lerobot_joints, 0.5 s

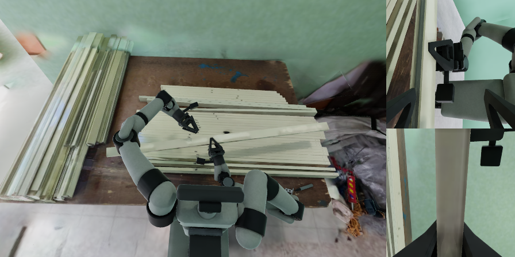R joints 0 56 -65 -141 -80 49 15, 371 -35 248, 93 32 17, -16 -5 99, 18. L joints -74 36 -66 -75 56 61 -97, 390 48 310, -56 -77 -31, -42 -7 91, 74. Camera -149 43 1185, 53 2 -85, 4 -100 0
{"right_j1.pos": 0.3, "right_j2.pos": 55.8, "right_j3.pos": -65.1, "right_j4.pos": -141.5, "right_j5.pos": -79.7, "right_j6.pos": 48.7, "right_j7.pos": 15.3, "right_grip.pos": 19, "left_j1.pos": -73.7, "left_j2.pos": 36.2, "left_j3.pos": -66.0, "left_j4.pos": -74.5, "left_j5.pos": 56.3, "left_j6.pos": 60.5, "left_j7.pos": -97.3, "left_grip.pos": 83}

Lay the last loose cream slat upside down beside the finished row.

{"right_j1.pos": 4.3, "right_j2.pos": 56.0, "right_j3.pos": -51.8, "right_j4.pos": -140.6, "right_j5.pos": -72.8, "right_j6.pos": 47.6, "right_j7.pos": 13.1, "right_grip.pos": 0, "left_j1.pos": -80.0, "left_j2.pos": 40.8, "left_j3.pos": -64.9, "left_j4.pos": -77.2, "left_j5.pos": 51.8, "left_j6.pos": 55.6, "left_j7.pos": -96.7, "left_grip.pos": 83}
